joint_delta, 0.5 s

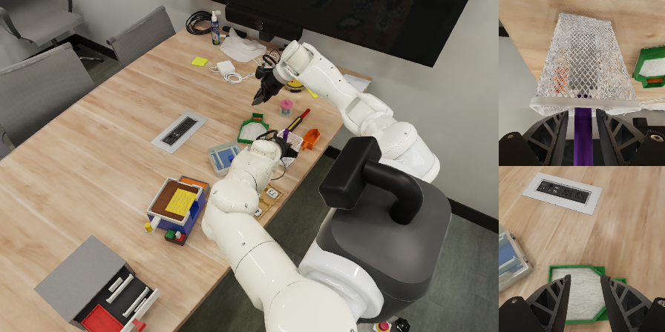R joints -52 -35 76 -59 5 43 62, 536 -494 170, 54 21 -82, 37 -93 0, 27. L joints 13 -114 33 -50 85 -4 6, 353 -406 122, 12 -84 -53, 99 14 0, 28. Camera 31 322 956, 34 -52 -78, -83 -56 1

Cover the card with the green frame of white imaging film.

R500500500500500500500499 L501499502506502500508502
